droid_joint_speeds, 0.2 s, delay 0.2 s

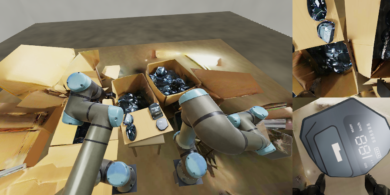R joints 7 -95 129 -124 -91 48, 179 -587 448, 0 0 -100, 77 -64 0, 66. L joints 73 -126 112 -104 -82 -14, 377 281 763, 49 -1 -87, 1 100 0, 87. Camera -123 53 1306, 66 -4 -75, -9 -100 -3

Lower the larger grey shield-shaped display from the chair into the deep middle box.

[0.00, 0.01, 0.01, -0.03, 0.00, 0.00, 0.25, 0.00, 0.00, 0.00, 0.00, 0.00, 0.00, 0.00]
